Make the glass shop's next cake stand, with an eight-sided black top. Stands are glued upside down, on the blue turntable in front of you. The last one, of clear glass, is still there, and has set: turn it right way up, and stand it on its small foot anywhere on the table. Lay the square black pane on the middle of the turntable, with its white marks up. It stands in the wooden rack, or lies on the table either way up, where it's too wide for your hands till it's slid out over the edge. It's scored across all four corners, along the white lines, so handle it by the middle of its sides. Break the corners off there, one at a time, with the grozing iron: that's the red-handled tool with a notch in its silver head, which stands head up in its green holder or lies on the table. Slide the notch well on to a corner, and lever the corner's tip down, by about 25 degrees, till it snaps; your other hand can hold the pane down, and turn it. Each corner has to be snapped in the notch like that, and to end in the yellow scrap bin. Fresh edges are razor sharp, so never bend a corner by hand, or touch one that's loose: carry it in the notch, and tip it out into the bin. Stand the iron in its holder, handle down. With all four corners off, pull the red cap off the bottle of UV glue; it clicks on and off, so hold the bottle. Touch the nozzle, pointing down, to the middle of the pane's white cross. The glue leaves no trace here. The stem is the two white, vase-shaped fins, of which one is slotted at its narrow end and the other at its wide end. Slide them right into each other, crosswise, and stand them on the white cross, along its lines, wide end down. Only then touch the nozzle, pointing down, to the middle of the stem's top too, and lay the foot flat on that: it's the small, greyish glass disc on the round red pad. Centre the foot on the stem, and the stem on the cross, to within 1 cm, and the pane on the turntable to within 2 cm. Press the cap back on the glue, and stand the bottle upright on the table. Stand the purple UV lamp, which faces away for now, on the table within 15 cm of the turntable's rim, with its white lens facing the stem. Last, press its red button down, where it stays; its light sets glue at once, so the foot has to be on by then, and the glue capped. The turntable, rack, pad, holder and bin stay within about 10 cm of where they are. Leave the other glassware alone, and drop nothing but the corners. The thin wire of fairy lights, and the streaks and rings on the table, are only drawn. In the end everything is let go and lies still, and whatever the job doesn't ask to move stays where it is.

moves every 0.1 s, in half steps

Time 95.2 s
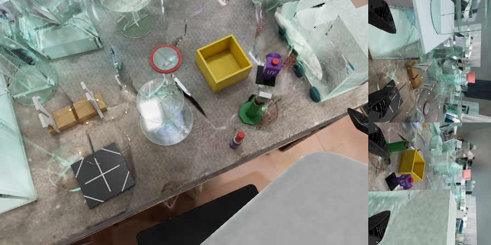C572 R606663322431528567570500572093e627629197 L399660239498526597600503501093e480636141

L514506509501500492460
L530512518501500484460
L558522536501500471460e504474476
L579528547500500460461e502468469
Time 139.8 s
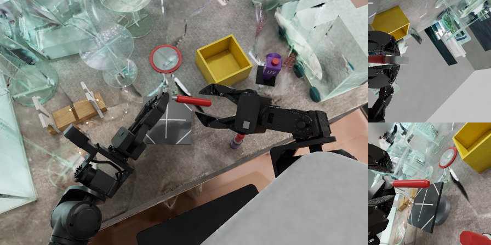C572 R509660315426555539483541410041e600654224 L491660320559487580541420456014e435645187

R487510506
R480518510e516500528
R475520513502502501500e522500537
R474522515
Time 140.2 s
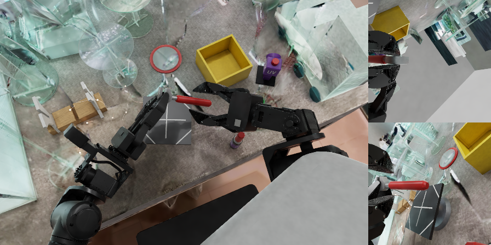C572 R506663317426554540482542411041e602655229 L491660320559487580541420456014e435645187

R473524512
R477518511499500502500e508500528
R480514508e517498531
R492510506
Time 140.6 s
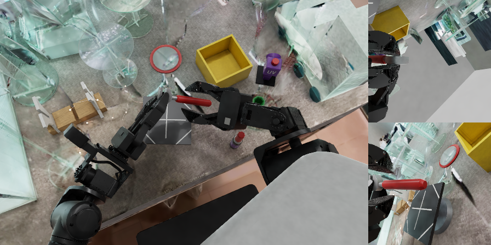C572 R501666319426553540482541411041e603655234 L491660320559487580541420456014e435645187

R497504501
R502502501501502498460
R500502500501502498460
R500500500502500501469
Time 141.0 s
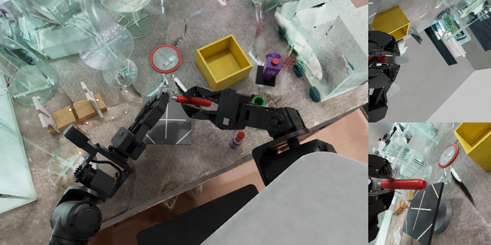C572 R501667319426554540482542411018e603655235 L491660320559487580541420456014e435645187

R500500500502500501483
R500502500500500500483
R500502500500500500483
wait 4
L502500501500500500520
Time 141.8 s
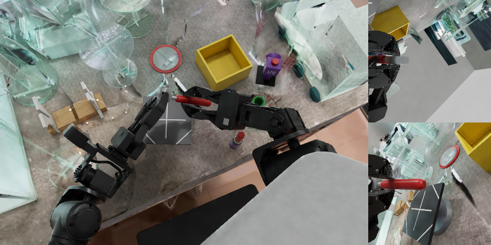C572 R501667320426553541482542411018e603655234 L491659320559486580541420456015e435645187

L502500501500500500520
L502500501500500500517
L500500500500500500507
hold
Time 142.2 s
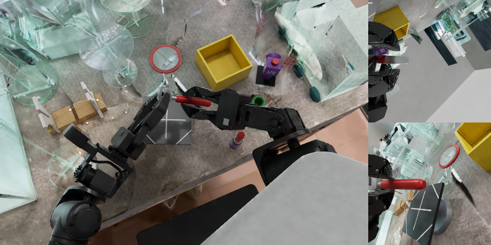C572 R501667319426553541482542411018e603655234 L491659320559487580541420456033e435645187

hold
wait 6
R506500502506494494490 L496502492
R509502503513490487490 L490502486
R518504510528482478490 L477504474
